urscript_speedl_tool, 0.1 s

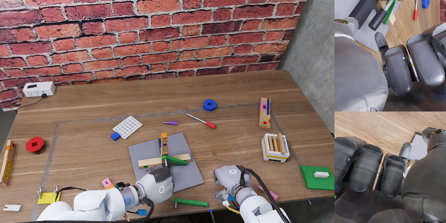R 171 769 309, 2 100 5, -19 5 -98, 23, tips -56 -149 229, -53 -178 229, -26 -147 132, -5 -150 127, 11 -158 120. L -33 738 318, -18 69 70, 90 -18 41, 30, tips -73 148 216, -72 187 217, -34 149 119, -14 153 120, 4 157 115. Camera 873, 0 76 65, 100 0 0

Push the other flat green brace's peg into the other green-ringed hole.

speedl(in_tool([-0.013, 0.014, 0.006, -0.02, -0.01, 0.00]), a=5) # right
rq_move(184) # right
set_thumb([0.000, 0.000, 0.000]) # right
set_index([0.000, 0.000, 0.000]) # right
set_middle([0.000, 0.000, 0.000]) # right
set_ring([0.000, 0.000, 0.000]) # right
set_little([0.000, 0.000, 0.000]) # right
speedl(in_tool([-0.070, 0.036, 0.000, 0.30, -0.37, -0.48]), a=5) # left
rq_move(168) # left
set_thumb([0.000, 0.000, 0.000]) # left
set_index([0.000, 0.000, 0.000]) # left
set_middle([0.000, 0.000, 0.000]) # left
set_ring([0.000, 0.000, 0.000]) # left
set_little([0.000, 0.000, 0.000]) # left
